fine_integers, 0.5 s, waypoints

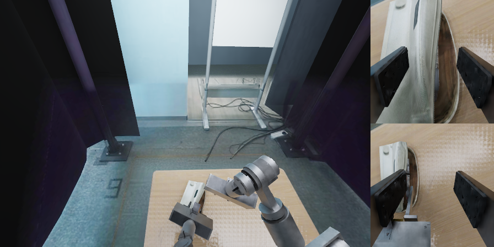R 431 -157 220, 40 -2 -91, -39 -91 -15, 50. L 451 -53 71, 70 -18 -69, -39 -91 -16, 50. Base. Camera 58 1 906, 77 -1 -63, -1 -100 0
43067,-15709,22039,-29424,6443,-6294,4985,45064,-5254,7069,28020,-6651,12240,4989,0,0,0

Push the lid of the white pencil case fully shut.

43066,-15700,22036,-29422,6450,-6291,4980,44975,-5378,6398,27638,-6071,11811,4992,0,-5,1
